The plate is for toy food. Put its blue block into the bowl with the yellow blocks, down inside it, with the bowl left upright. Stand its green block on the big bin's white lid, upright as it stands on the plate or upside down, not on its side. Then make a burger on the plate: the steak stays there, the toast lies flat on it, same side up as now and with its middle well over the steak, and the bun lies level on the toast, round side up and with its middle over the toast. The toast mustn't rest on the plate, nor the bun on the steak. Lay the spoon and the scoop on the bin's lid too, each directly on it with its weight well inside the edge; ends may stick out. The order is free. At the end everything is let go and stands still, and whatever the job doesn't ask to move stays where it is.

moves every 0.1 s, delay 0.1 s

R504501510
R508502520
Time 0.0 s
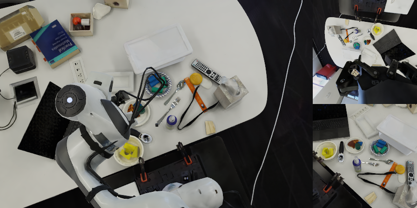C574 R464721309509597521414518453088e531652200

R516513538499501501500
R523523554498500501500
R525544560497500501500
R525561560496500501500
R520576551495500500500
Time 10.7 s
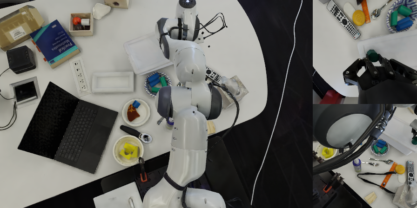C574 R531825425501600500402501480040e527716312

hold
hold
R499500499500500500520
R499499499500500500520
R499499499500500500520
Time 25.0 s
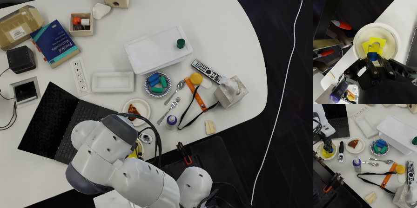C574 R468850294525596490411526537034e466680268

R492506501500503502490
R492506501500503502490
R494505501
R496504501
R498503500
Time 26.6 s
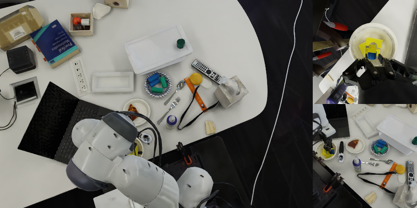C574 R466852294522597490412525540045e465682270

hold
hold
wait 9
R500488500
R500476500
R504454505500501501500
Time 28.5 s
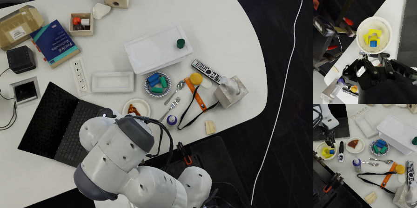C574 R471832304520598491412521542045e478667264

R556461559496507509500
R558473564496507509500
R555483567496507509500
R551489571496508510500
R547496573495508510500
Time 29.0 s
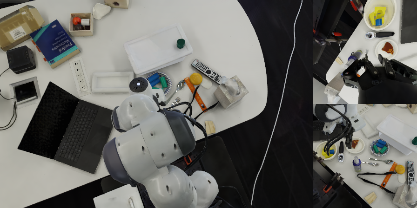C574 R495819327508599488414513549045e498659271

R545503575495508510500
R545513576495507510500
R545521577494507510500
R543533576494507509500
R541543577494506509500
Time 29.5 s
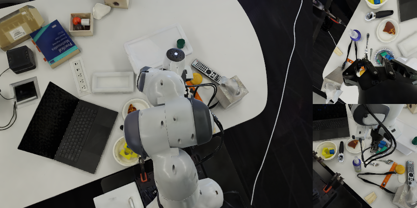C574 R517817353495599484418505557045e509666284

R531560565495505509500
R521573554495505508500
R506573535496504507500
R495567521497503506500
R489545514498502505500
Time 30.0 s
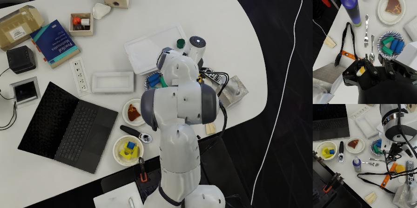C574 R531835370487597481421502562045e517685301

R488525512499501504500
R490511513500501503500
R492504511501501503500
R493504509500502503500
R493505506500502503500
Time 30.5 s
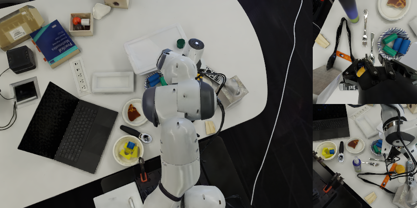C574 R530842372486597480421502562045e517693306

R494505504
R496505502
R498504501
hold
hold
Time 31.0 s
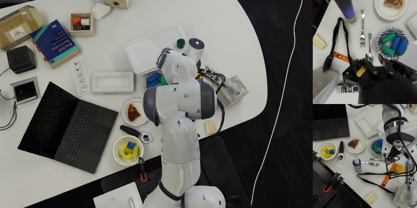C574 R528844373484597480422500563045e518694306

hold
hold
hold
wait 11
R499506497500500500478
R498514496500499500478
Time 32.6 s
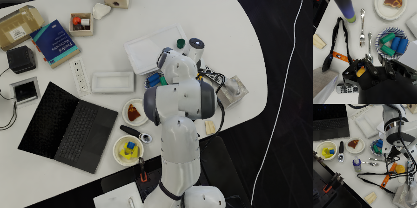C574 R528844373483597480422500563043e518695307

R497523494500499500481
R498531493500499499491
R499536494
R500538497
R500533500
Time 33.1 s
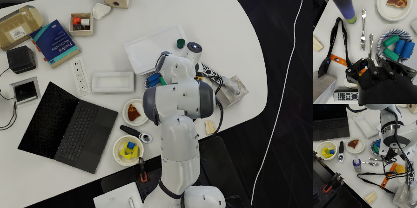C574 R526851369484596478421501562023e517698308

R501528503
R501522506
R502517507
R502513508
R502510508
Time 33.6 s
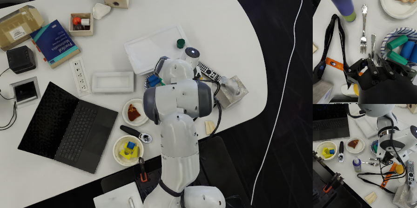C574 R525858367484596477421501562023e517703309

R502508508
R503508508
R503508507
R502507505
R502506503
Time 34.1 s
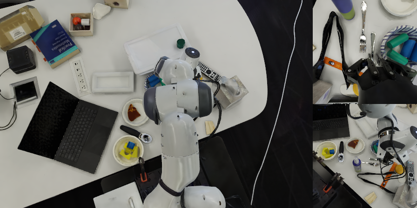C574 R526859369484596479422501562023e517704310

R501503502
hold
hold
hold
hold
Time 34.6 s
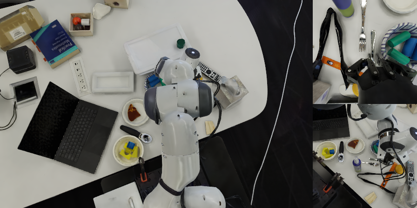C574 R526860369484597480422500562023e518705310

hold
R499499499500500500478
R499499499500500500478
R500499499500500500481
R500497498500500500490
R500497498500500500491
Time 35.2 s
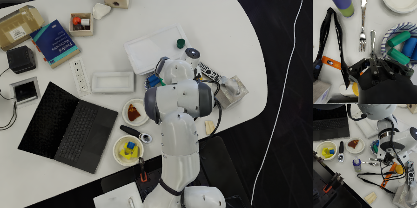C574 R526860369484597480422500562009e518705310

R500497498500500500491
R500497498500500500491
R500497498
R500497498
R500497498
R500497498
R500497498
R500497498
R500497498
R500497498
R501487501
R503478503
R503458505
R503442504
R497427509498503501491
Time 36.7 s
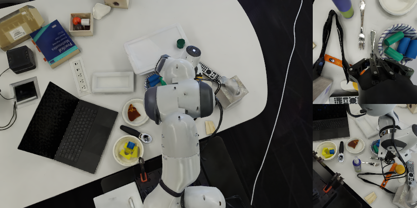C574 R526854372484597482422499562009e518700308

R491417513498506500491
R481420524498511500491
R473427533498515499491
R465444544498517499491
R461458554498519498491
